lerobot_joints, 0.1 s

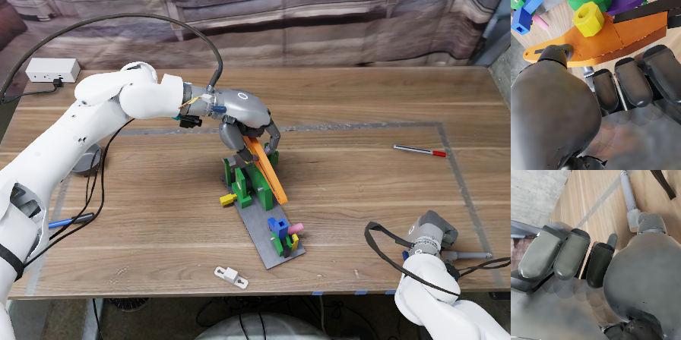R joints -79 -57 -19 -128 -108 -10 66, 385 -404 42, 2 -84 -54, -100 -2 0, 35, tips -44 -139 236, -42 -185 236, -14 -141 137, 7 -140 130, 21 -146 122. L joints -5 36 64 -66 11 -50 -32, 536 3 205, -18 -17 -97, 61 -79 3, 13, tips -55 158 216, -56 179 216, -25 149 131, -6 151 126, 10 156 118. Camera 37 28 877, 57 -1 -82, -3 -100 0
{"right_j1.pos": -78.7, "right_j2.pos": -56.7, "right_j3.pos": -19.1, "right_j4.pos": -128.4, "right_j5.pos": -107.8, "right_j6.pos": -10.3, "right_j7.pos": 66.0, "right_grip.pos": 37, "right_thumb_x.pos": -44.4, "right_thumb_y.pos": -138.5, "right_thumb_z.pos": 236.4, "right_index_x.pos": -41.9, "right_index_y.pos": -185.2, "right_index_z.pos": 236.4, "right_middle_x.pos": -13.6, "right_middle_y.pos": -141.1, "right_middle_z.pos": 136.8, "right_ring_x.pos": 7.0, "right_ring_y.pos": -139.8, "right_ring_z.pos": 130.2, "right_little_x.pos": 20.8, "right_little_y.pos": -146.3, "right_little_z.pos": 122.0, "left_j1.pos": -5.4, "left_j2.pos": 36.4, "left_j3.pos": 64.4, "left_j4.pos": -66.2, "left_j5.pos": 11.4, "left_j6.pos": -50.0, "left_j7.pos": -32.0, "left_grip.pos": 14, "left_thumb_x.pos": -55.1, "left_thumb_y.pos": 158.5, "left_thumb_z.pos": 216.0, "left_index_x.pos": -55.8, "left_index_y.pos": 179.0, "left_index_z.pos": 216.2, "left_middle_x.pos": -24.9, "left_middle_y.pos": 149.4, "left_middle_z.pos": 130.6, "left_ring_x.pos": -5.8, "left_ring_y.pos": 150.9, "left_ring_z.pos": 125.7, "left_little_x.pos": 10.2, "left_little_y.pos": 155.9, "left_little_z.pos": 118.1}

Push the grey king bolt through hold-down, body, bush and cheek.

{"right_j1.pos": -78.7, "right_j2.pos": -56.8, "right_j3.pos": -19.1, "right_j4.pos": -128.4, "right_j5.pos": -107.8, "right_j6.pos": -10.4, "right_j7.pos": 66.0, "right_grip.pos": 40, "right_thumb_x.pos": -44.3, "right_thumb_y.pos": -138.7, "right_thumb_z.pos": 236.4, "right_index_x.pos": -41.9, "right_index_y.pos": -184.9, "right_index_z.pos": 236.4, "right_middle_x.pos": -13.6, "right_middle_y.pos": -141.1, "right_middle_z.pos": 136.7, "right_ring_x.pos": 7.0, "right_ring_y.pos": -139.8, "right_ring_z.pos": 130.1, "right_little_x.pos": 20.8, "right_little_y.pos": -146.2, "right_little_z.pos": 122.1, "left_j1.pos": -4.9, "left_j2.pos": 35.5, "left_j3.pos": 63.8, "left_j4.pos": -64.0, "left_j5.pos": 14.6, "left_j6.pos": -53.0, "left_j7.pos": -31.1, "left_grip.pos": 0, "left_thumb_x.pos": -55.5, "left_thumb_y.pos": 158.0, "left_thumb_z.pos": 216.3, "left_index_x.pos": -56.0, "left_index_y.pos": 179.6, "left_index_z.pos": 216.4, "left_middle_x.pos": -24.9, "left_middle_y.pos": 149.4, "left_middle_z.pos": 130.6, "left_ring_x.pos": -5.8, "left_ring_y.pos": 150.9, "left_ring_z.pos": 125.7, "left_little_x.pos": 10.2, "left_little_y.pos": 155.9, "left_little_z.pos": 118.1}
